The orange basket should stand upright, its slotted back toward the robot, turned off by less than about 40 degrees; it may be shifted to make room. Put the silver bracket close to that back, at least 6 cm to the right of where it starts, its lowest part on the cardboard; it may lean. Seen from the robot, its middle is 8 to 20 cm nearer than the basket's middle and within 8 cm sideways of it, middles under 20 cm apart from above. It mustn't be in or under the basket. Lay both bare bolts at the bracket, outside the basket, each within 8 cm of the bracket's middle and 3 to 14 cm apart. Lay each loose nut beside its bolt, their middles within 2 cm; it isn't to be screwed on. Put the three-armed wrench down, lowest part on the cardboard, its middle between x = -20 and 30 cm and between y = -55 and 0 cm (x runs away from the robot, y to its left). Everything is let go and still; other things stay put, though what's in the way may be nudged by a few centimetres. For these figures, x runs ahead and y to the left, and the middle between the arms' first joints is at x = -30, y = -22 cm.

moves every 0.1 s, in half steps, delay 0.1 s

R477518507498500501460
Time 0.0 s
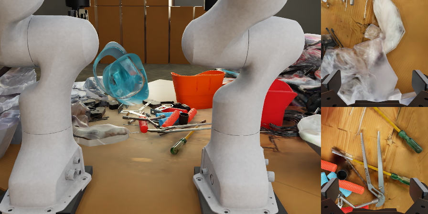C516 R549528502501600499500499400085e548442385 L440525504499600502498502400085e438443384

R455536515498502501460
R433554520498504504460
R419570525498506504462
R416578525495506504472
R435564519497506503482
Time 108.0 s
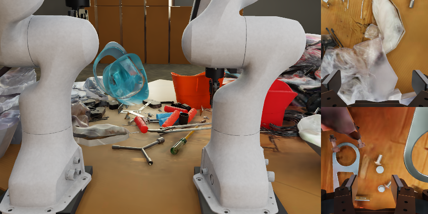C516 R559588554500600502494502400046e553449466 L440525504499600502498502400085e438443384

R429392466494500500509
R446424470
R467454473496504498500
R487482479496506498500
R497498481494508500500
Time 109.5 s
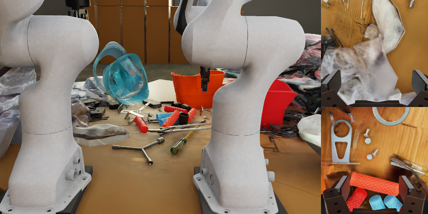C516 R549572549500600500494500400060e550441454 L440525504499600502498502400085e438443384

hold
hold
hold
hold
hold
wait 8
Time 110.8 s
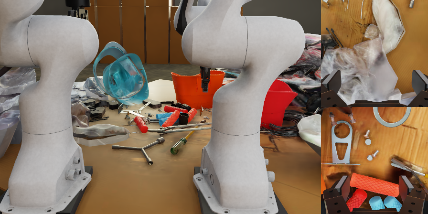C516 R549573549501600500494500400060e550441454 L440525504499600502498502400085e438443384

hold
hold
hold
hold
hold
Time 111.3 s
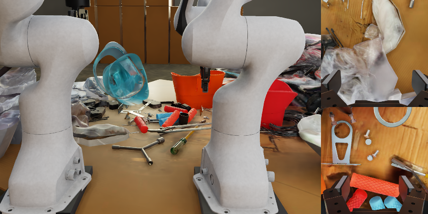C516 R549573550501600499494500400060e550442454 L440525504499600502498502400085e438443384

done
